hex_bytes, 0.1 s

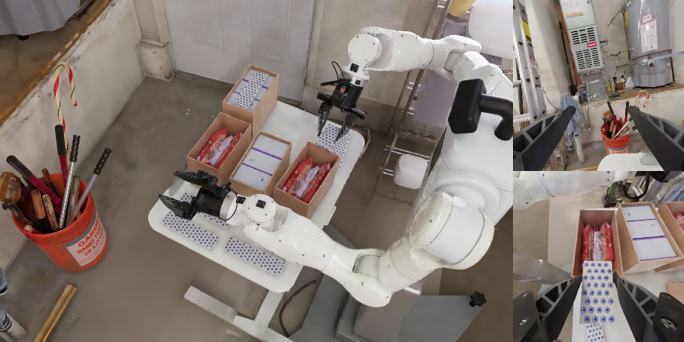R 208 1022 839, -32 81 -49, -84 -1 54, 45. L -223 1010 660, -92 1 39, 38 17 91, 84. Camera 1211, 0 82 57, 100 0 0

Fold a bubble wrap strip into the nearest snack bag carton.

89A8018B980080080098E800800800800800800000
